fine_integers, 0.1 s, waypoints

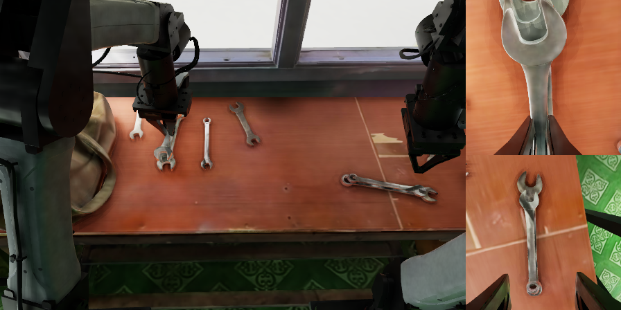R 233 -317 127, -6 -19 -98, -97 23 1, 48. L 379 120 36, -2 1 -100, -14 -99 -1, 11. Camera -84 11 554, 60 -4 -80, -4 -100 2
23321,-31710,12669,18423,-23303,1676,4755,37857,11962,3649,-31233,2250,316,1075

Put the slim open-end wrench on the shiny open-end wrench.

23326,-31708,12667,18513,-23303,1668,4796,38102,12324,3787,-31347,1717,186,0
